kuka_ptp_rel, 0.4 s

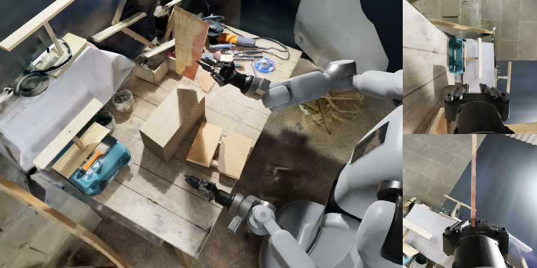R joints -24 55 -26 109 21 -20 42, 654 -80 429, 93 16 32, 0 -90 43, 10. L joints 80 -56 -8 -108 -118 -29 8, 550 212 148, 100 -3 0, 0 0 100, 34. Camera 290 566 1130, 26 -47 -84, -88 -47 -1

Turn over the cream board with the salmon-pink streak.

R: PTP_REL {A1 3.40, A2 2.78, A3 -10.47, A4 -6.92, A5 -15.38, A6 -17.14, A7 -2.27}
R: GRIP(0.0)
L: PTP_REL {A1 0.58, A2 -1.36, A3 -1.43, A4 0.02, A5 1.62, A6 1.40, A7 -0.81}
L: GRIP(34.4)
